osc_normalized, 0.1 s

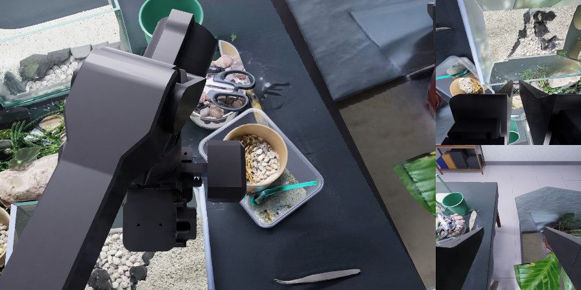R 355 -307 280, 77 0 -64, -1 -100 0, 86. L 300 93 180, 10 4 -99, 32 94 7, 7. Camera 90 96 718, 40 -15 -91, -35 -94 0

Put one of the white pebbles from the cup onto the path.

[0.000, 0.000, 0.000, 0.000, 0.000, 0.000, -1.00, -0.009, 0.036, -0.012, 0.010, 0.011, 0.017, 0.89]
